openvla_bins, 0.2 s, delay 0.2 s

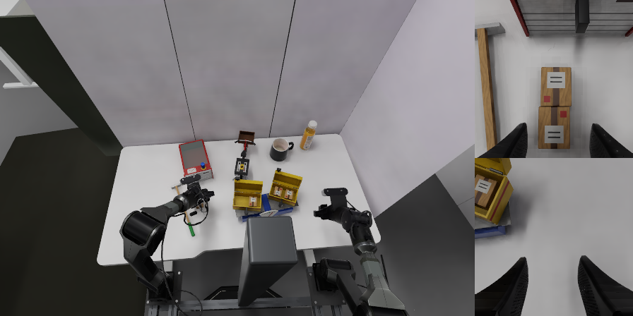R 343 195 943, -4 4 100, 100 -6 5, 40. L -173 174 1078, -10 16 98, 96 -23 14, 49. Camera 1072, 0 -55 -84

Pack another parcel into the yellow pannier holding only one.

128 128 128 128 128 128 102 128 128 128 128 128 128 126
